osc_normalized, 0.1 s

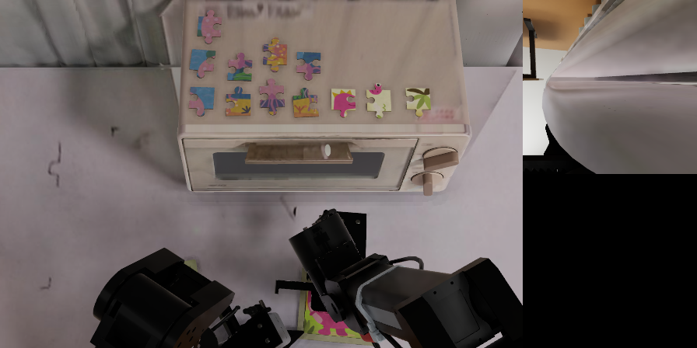R 322 -114 23, 32 -5 -94, 12 99 -1, 6. L 262 -49 12, 40 -84 -37, 90 43 1, 0. Camera 7 3 1112, 41 -1 -91, -3 -100 0

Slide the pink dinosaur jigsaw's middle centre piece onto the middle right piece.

[-0.002, -0.010, 0.000, 0.000, 0.000, 0.000, 1.00, 0.000, 0.000, 0.000, 0.000, 0.000, 0.000, 1.00]
